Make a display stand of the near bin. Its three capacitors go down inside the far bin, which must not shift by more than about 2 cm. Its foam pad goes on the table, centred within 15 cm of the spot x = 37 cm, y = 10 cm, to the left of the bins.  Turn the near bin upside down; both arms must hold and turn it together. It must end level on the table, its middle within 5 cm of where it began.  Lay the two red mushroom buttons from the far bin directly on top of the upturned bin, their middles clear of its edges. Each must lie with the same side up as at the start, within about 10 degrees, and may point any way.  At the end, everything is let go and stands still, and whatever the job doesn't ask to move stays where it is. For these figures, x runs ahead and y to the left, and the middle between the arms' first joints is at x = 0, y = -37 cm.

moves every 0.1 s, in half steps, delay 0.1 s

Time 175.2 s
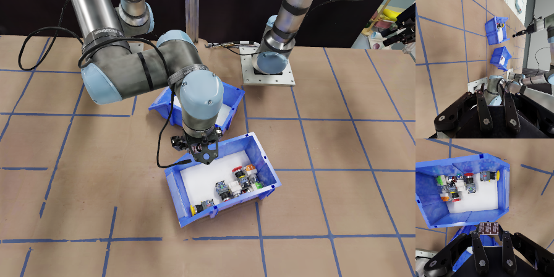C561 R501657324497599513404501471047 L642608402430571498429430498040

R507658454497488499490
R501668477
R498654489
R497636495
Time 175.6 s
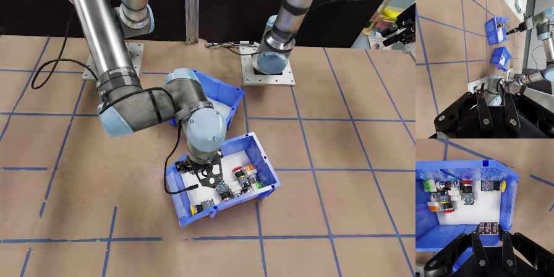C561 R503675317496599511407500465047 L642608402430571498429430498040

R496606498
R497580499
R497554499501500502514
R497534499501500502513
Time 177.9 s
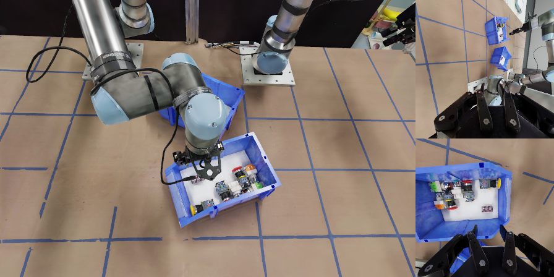C561 R502662321496599511404499473060 L642608402430571498429430498040

R488466698489600502493
R486482709489606502491
R484490714488610503490
R484494717488610503491
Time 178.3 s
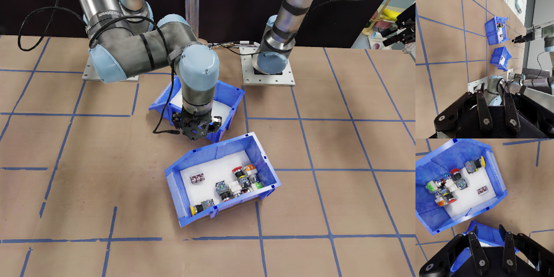C561 R500656343499600508401498513055 L642608402430571498429430498040

R484496717488612503495
R485522704489604502494
R485544690489598502495
R489580643491574501500
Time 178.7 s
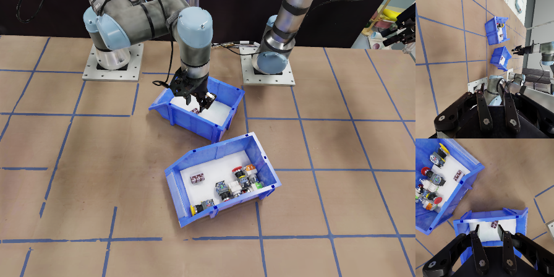C561 R499657369500600503417498556049 L642608402430571498429430498040

R491606601493550500500
R495600559496530501500
R497588531497516499500
R499560516500508500500
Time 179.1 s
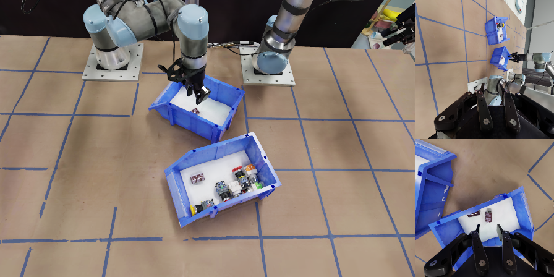C561 R497667383500600500433500574046 L642608402430571498429430498040

R500538507
R501520504
R501510502
R501504502
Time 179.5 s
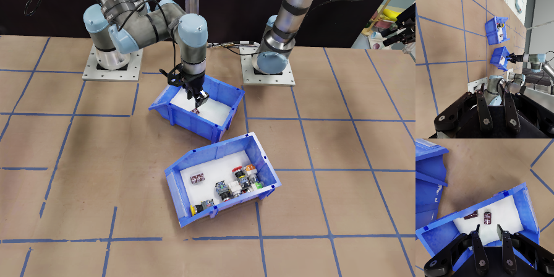C561 R497673384500600500435500576046 L642608402430571498429430498040

hold
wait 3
R500512500
R500526500
R497556499
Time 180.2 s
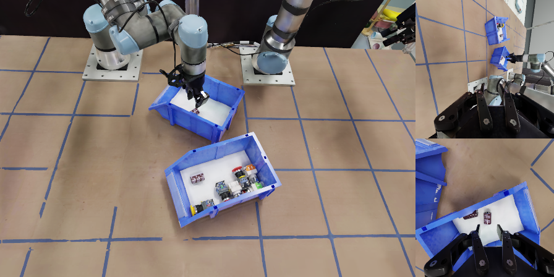C561 R497674384500600501435499576046 L642608402430571498429430498040

R497580499
R497590499
R496590498
R496580498
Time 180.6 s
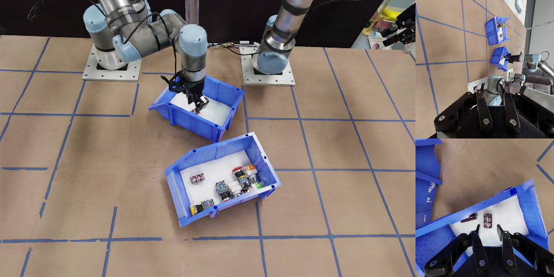C561 R497682384500600501435499576046 L642608402430571498429430498040

R496568498
R499548498
R499530498
R499518498499500498469
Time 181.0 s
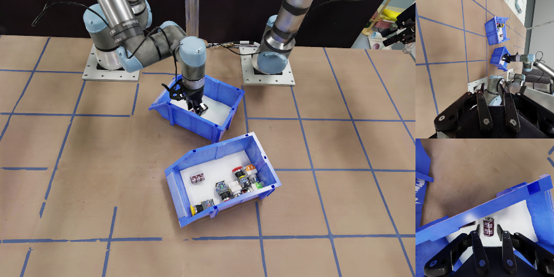C561 R497690384500600501435499576046 L642608402430571498429430498040

R499510498499500498469
R499506498499500498469
hold
R499500498500500500476
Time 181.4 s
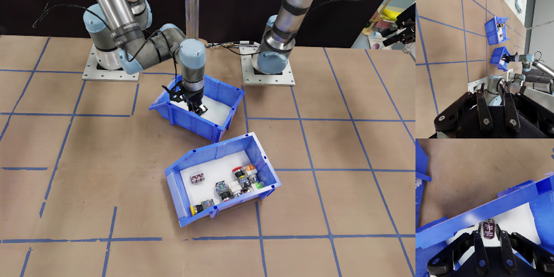C561 R497692384500600500435500576034 L642608402430571498429430498040

R500498500498500501486
R500498500499500503486
R500498500501500502486
R500484500
R500472500
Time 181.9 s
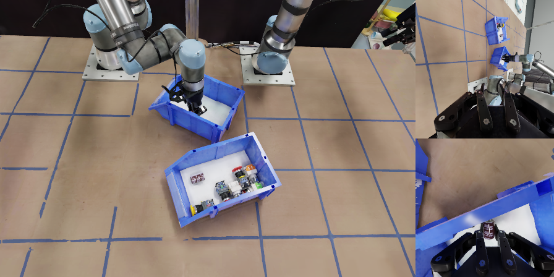C561 R497692384500600500435500576029 L642608402430571498429430498040

R500432500
R502396499
R502360499
R500334500
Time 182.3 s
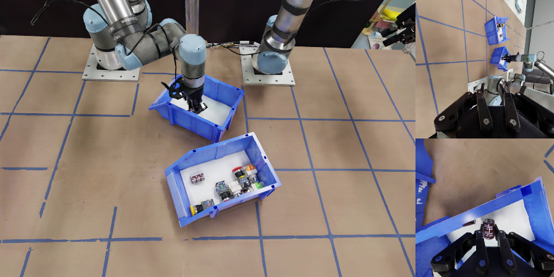C561 R497686384499600501435499576029 L642608402430571498429430498040

R505320489499494498490
R510312479499486498490
R529344432503458498490
R544378387505434497490
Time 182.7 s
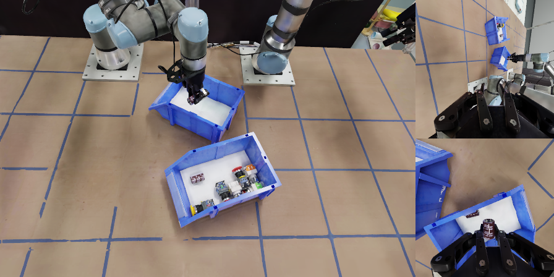C561 R497666383500600501433499574029 L642608402430571498429430498040

R557422347509410496490
R567456318511394498490
R573478302512386497490
R576490293512380497490
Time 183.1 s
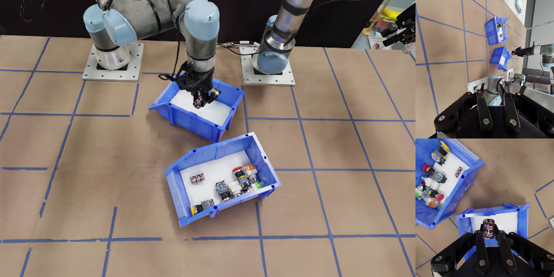C561 R504654366500600504412498548029 L642608402430571498429430498040

R578498289512380497490
R578502289514378495490
R570536312512390497490
R560570333511404498490
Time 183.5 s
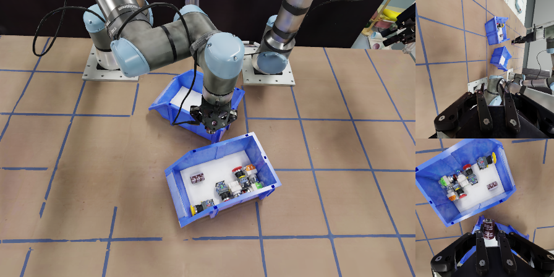C561 R513653341498600509400498500029 L642608402430571498429430498040

R542612381508432497490
R527642423504456499490
R514660457503476498490
R507670478502488499490
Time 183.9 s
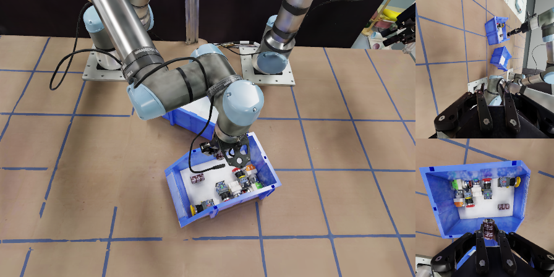C561 R519664325496599511405499468029 L642608402430571498429430498040

R503654491502494499490
R501638497
R499606498
R500582500
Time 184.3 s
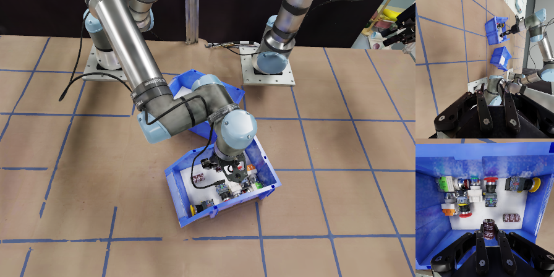C561 R520683323495599512406500465029 L642608402430571498429430498040

R500554500500500500514
R500534500500500500513
R500520500500500500513
R500512500500500500513
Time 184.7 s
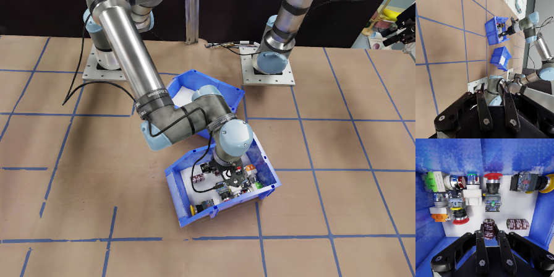C561 R520690323495599512406500465029 L642608402430571498429430498040

R499508498500500500513
R500504500
R500502500
hold
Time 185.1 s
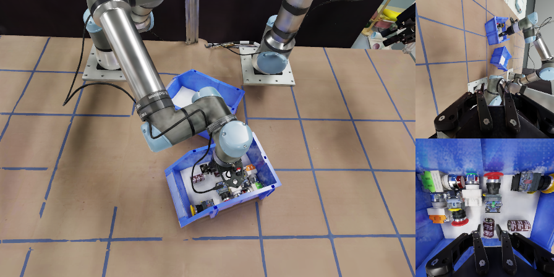C561 R520691323495599512406500465042 L642608402430571498429430498040

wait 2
R500486500
R500472500
R500432500
R499394498
R501352497
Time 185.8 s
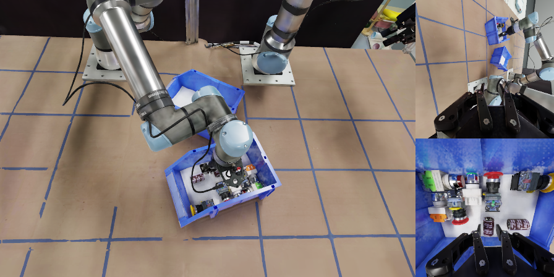C561 R520689324495599512406500465042 L642608402430571498429430498040

R500322500
R496316529490514500500
R492318559484528501500
R485360609472550502509
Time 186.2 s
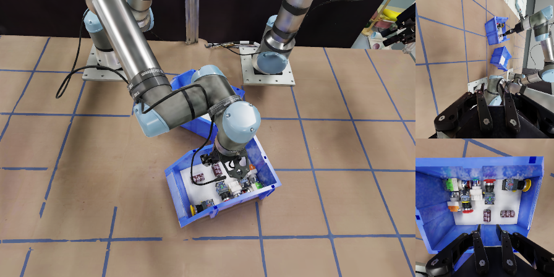C561 R520671324495599511406499466042 L642608402430571498429430498040

R479404653463570503509
R476444684455584504515
R472470703450594505515
R470484715447598505518
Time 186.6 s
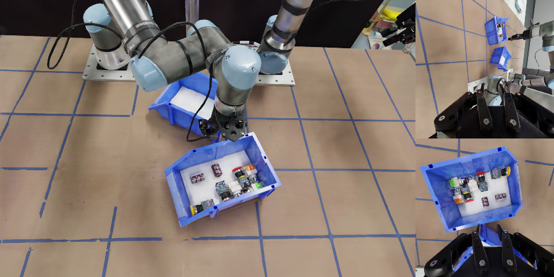C561 R518657340495600499401494492048 L642608402430571498429430498040

R468490718446600503512
R462520699449594503515
R457548678451588502511
R458584616462566502509
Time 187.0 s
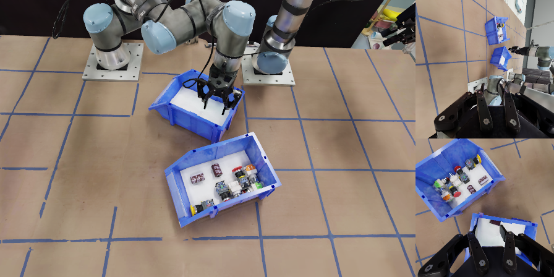C561 R514657365487597481406494533062 L642608402430571498429430498040

R460610562474544501505
R469602521486526500500
R476590500493514500500
R485562496497506499500
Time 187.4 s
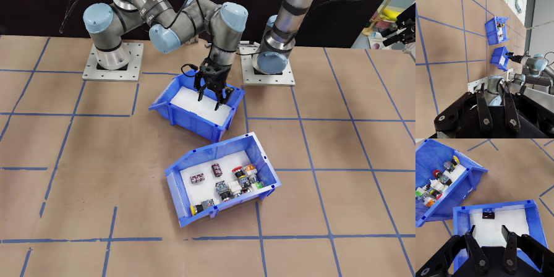C561 R510668376482594472415499553068 L642608402430571498429430498040

R491538494
R495520496
R498510497
R499504498
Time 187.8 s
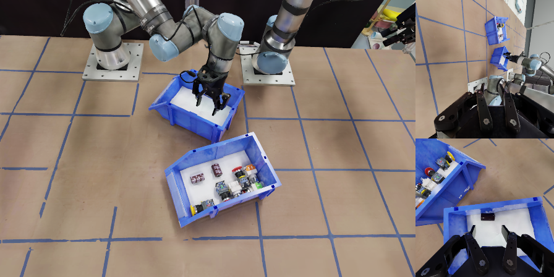C561 R508674375481594472417500555068 L642608402430571498429430498040

hold
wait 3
R497510495500498500500
R493524493498496501500
R486550483498492501500
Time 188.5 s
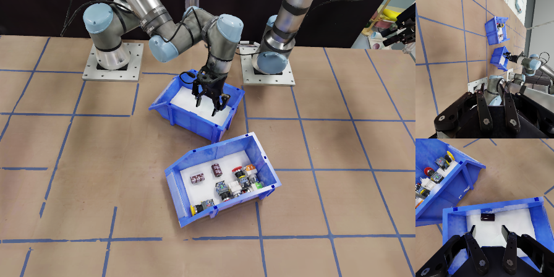C561 R508675375481594472416500555068 L642608402430571498429430498040

R481572476498488501500
R481580472500490500500
R481582472500492500500
R484572477
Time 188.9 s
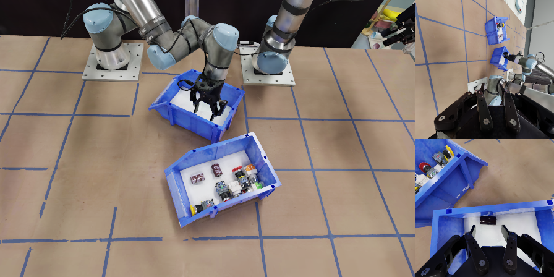C561 R506682372482594470414500552068 L642608402430571498429430498040

R486562480
R491544487
R494530492
R497518495500500500468
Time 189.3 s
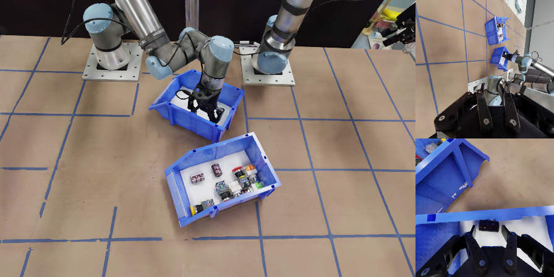C561 R504690370483594470414500550068 L642608402430571498429430498040

R498510497500500500468
R499506498500500500468
hold
R500502500500500500475
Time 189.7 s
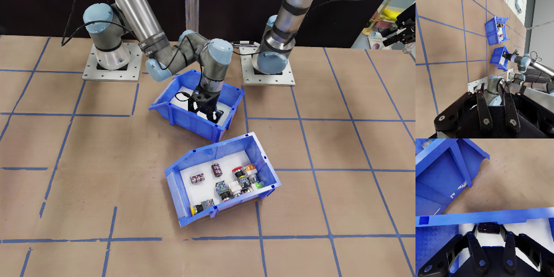C561 R504691369483594470414500550057 L642608402430571498429430498040

R500500500500500500484
R500500500500500500484
R500500500500500500484
R502486503
R506474508
R511436519
R519400531
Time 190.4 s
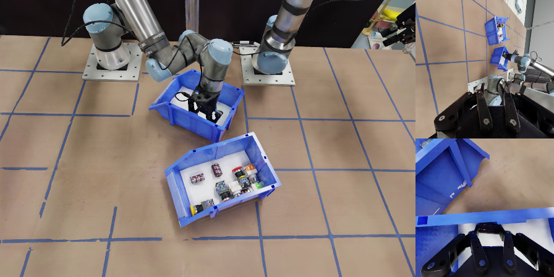C561 R504691370483594471414500550053 L642608402430571498429430498040

R525366541
R528342548
R532324546500498500490
R532314543500496500490
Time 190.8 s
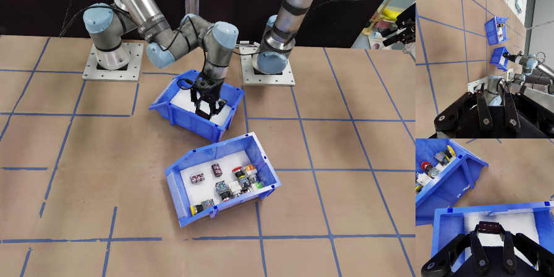C561 R507677374483594471414500550053 L642608402430571498429430498040

R526338485507478500490
R518366427513462498490
R506410367521446498490
R497442323525436497490
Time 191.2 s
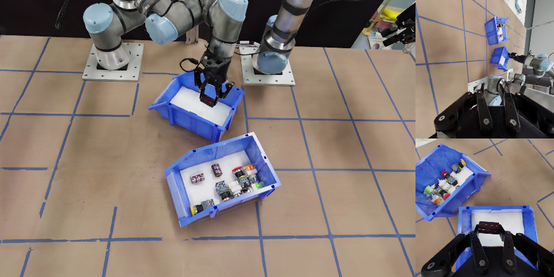C561 R510658374485595472410498544053 L642608402430571498429430498040

R492468297528432498490
R488484285529428497490
R485492277529428497490
R484496276529426497490
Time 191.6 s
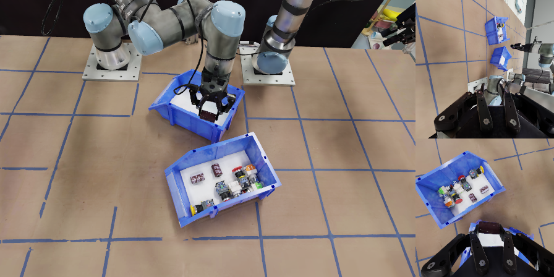C561 R510653351492598480402495517053 L642608402430571498429430498040

R483498274529426497490
R483500274529426497490
R483534298527434496490
R485566323524442496490
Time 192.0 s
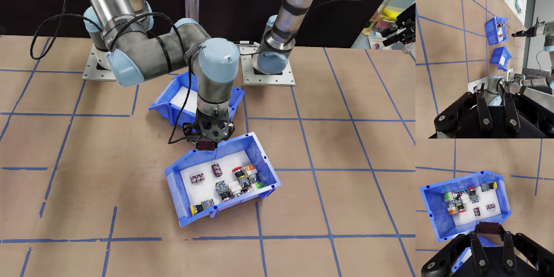C561 R508653324498600491401496486053 L642608402430571498429430498040

R489608374518460498490
R493638420511474498490
R496656455506486498490
R499666477502492499490
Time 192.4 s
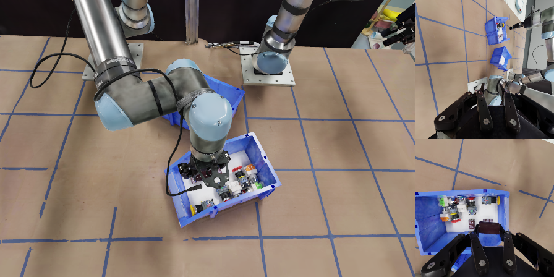C561 R507664307500600499406499467053 L642608402430571498429430498040

R499652491
R498636497
R500604500
R500580500
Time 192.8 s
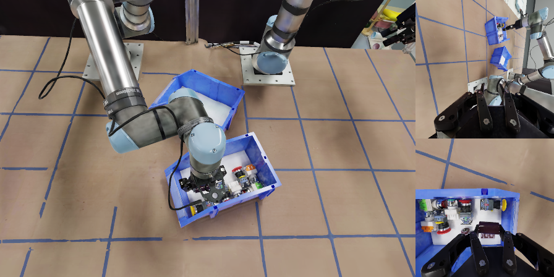C561 R507683305500600500407500464053 L642608402430571498429430498040

R500552500500500500514
R500532500500500500513
R500518500500500500513
R500510500500500500513
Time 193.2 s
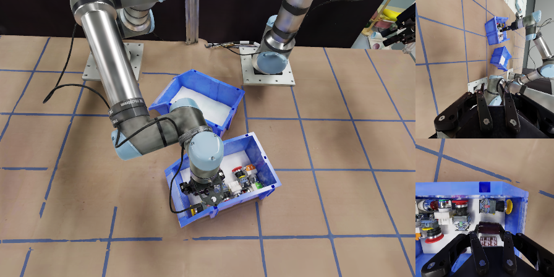C561 R507690305500600499407500464053 L642608402430571498429430498040

R500504500500500500513
hold
hold
hold
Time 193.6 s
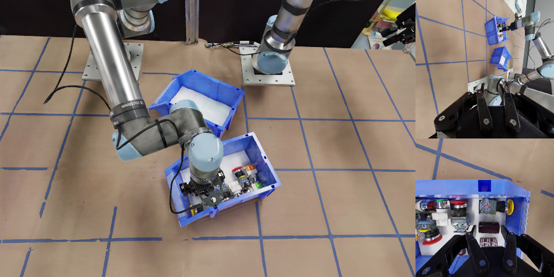C561 R507691305500600500407500464066 L642608402430571498429430498040

hold
R500484500
R500472500
R500436500
R502402499
R502360499
R502328499
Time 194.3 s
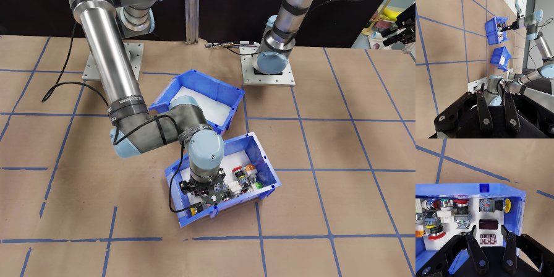C561 R506686305500600500407500464066 L642608402430571498429430498040

R504306509500504500500
R508294519500508500500
R524320563500526500495
R538348605500544500495
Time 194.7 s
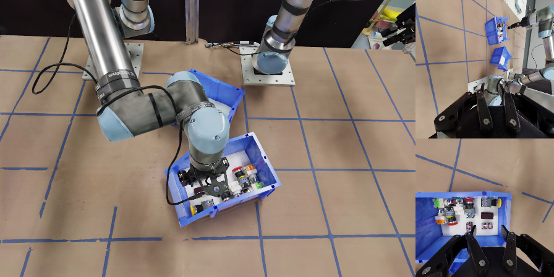C561 R507665305500600500406500466066 L642608402430571498429430498040

R553398645500560500490
R563438673500572500490
R567470689500578500488
R570488697499582498491
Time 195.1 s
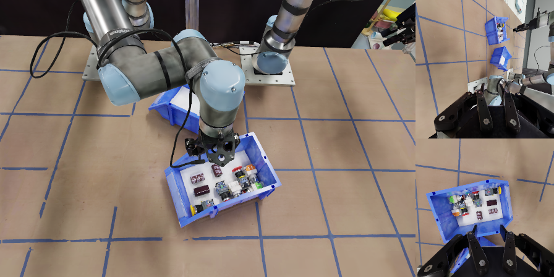C561 R512651321500600501401500487060 L642608402430571498429430498040

R570498702497584499488
R571502703497586499491
R564522682500576500491
R555540658500566500493
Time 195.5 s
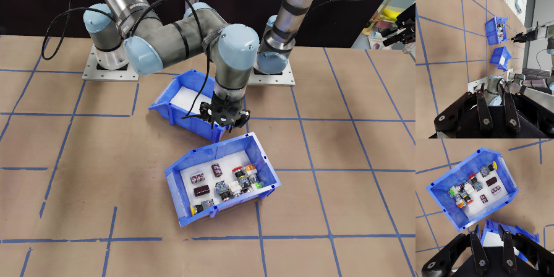C561 R521650344500600500402500522051 L642608402430571498429430498040

R540548611500546500495
R525552572500530500500
R516538540500516500500
R507524522499508498500
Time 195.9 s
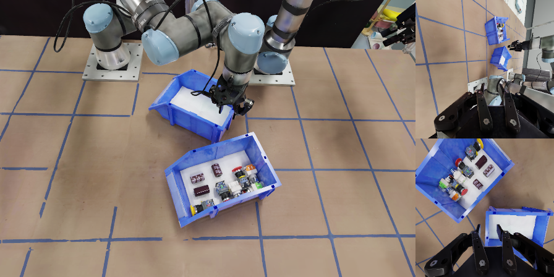C561 R526656359499600500410499543045 L642608402430571498429430498040

R504512509
R503506505
hold
hold
